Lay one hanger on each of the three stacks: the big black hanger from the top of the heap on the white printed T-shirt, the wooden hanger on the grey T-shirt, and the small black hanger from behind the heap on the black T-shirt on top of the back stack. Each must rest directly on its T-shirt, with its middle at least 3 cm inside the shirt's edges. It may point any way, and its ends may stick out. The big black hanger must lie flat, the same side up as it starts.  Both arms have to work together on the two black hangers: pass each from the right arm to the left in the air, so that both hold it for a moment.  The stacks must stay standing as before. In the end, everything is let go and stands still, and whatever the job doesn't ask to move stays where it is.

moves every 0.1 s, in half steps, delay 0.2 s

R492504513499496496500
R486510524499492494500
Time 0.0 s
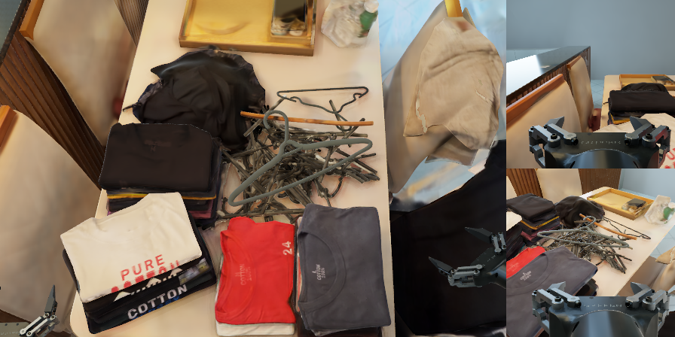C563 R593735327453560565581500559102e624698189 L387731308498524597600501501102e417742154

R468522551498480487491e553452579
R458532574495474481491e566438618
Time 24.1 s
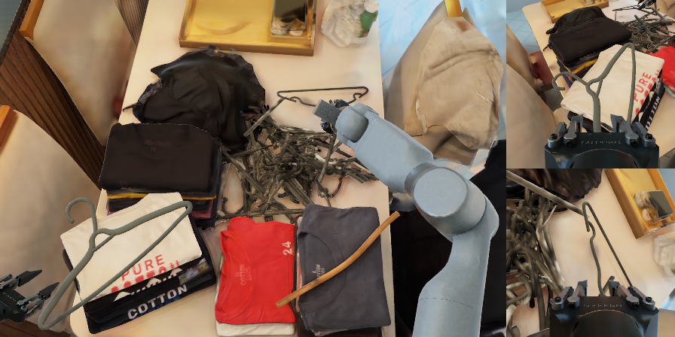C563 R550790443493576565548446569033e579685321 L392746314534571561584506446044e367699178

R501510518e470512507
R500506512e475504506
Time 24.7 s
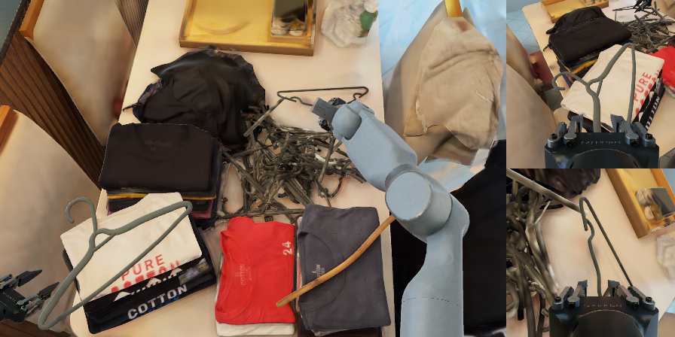C563 R549793447493575565549445568033e572690323 L392746314534571561584506446044e367699178

R500498502500500500479
R498500500500500500492
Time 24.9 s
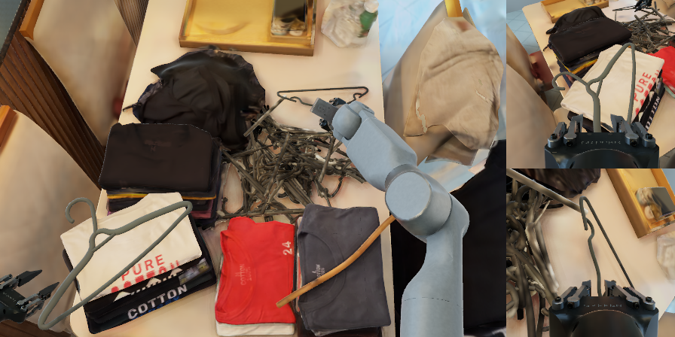C563 R550793447494575566549445568009e572690323 L392746314534571561584506446044e367699178

R500500500500500500492
R500500500500500500492
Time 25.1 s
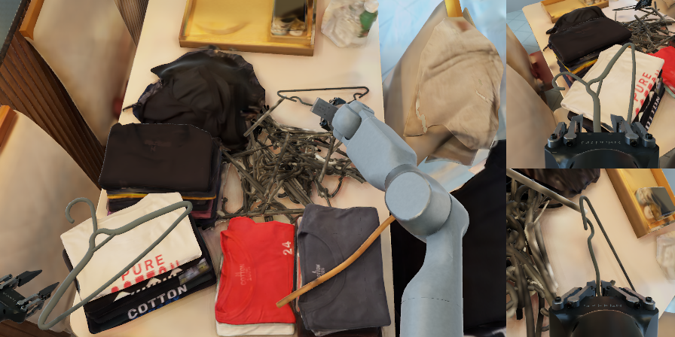C563 R550793447493575565549445568008e572690323 L392746314534571561584506446044e367699178

R496488497
R493476495
R487446492
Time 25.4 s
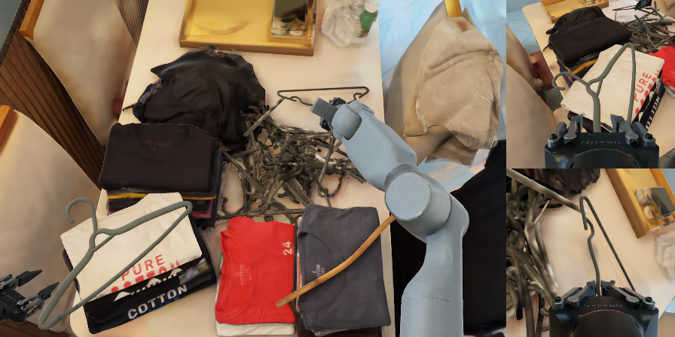C563 R549793447493576565549445568008e572689323 L392746314534571561584506446044e367699178

R488424488
R470402474502496500492 Le496480499
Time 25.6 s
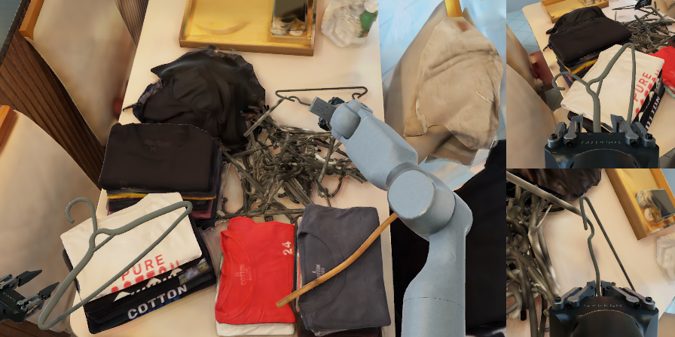C563 R548789445494576565549446568008e574685322 L392746314534571561584506446044e367699178

R454396461502492498492 Le496478499
R429410440505486497492 L508498510
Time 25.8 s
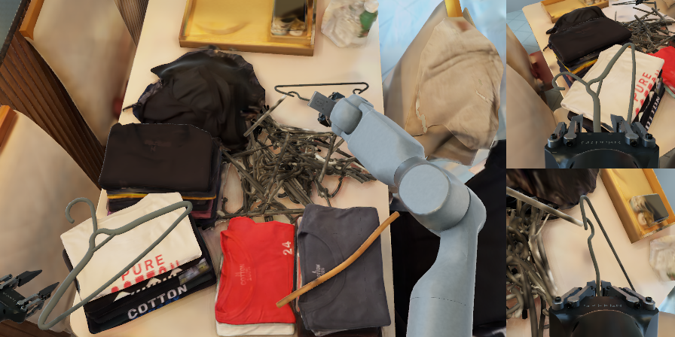C563 R547782444494575565549445568008e576679322 L392746314535571561584506446044e367698178

R414426427507480497492 L518494522498502498500
R400452411505474495492 L539488542496502499500
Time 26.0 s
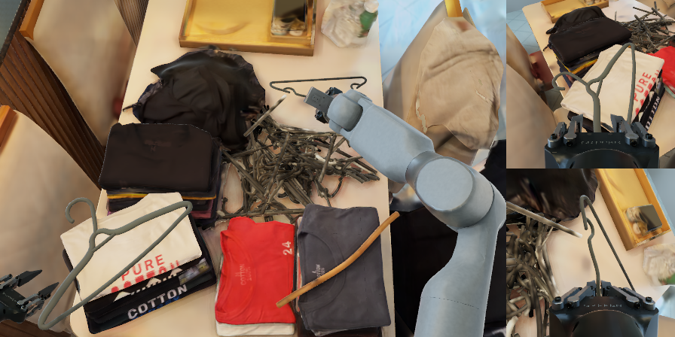C563 R540769439492574567545443568008e581668319 L392746314534571561584506446044e366695179

R401460409507472493492 L547486557494500499500
R395466406507470495492 L558484563494504499500
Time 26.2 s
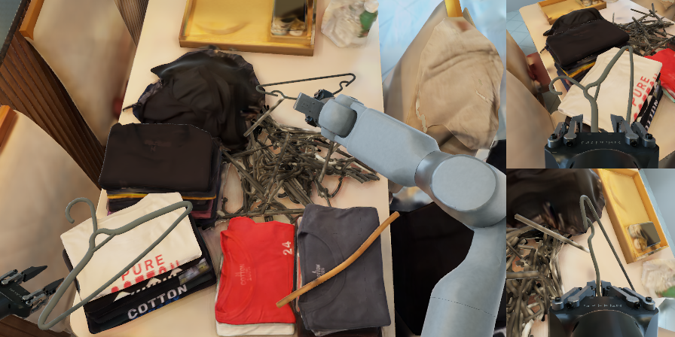C563 R530763431488572568538440571008e584662317 L396745319535572560584504446044e364691184

R399468405505472495492e491446484 L555486567494502501500
R401466407505472493492e480444488 L568482584494502501500
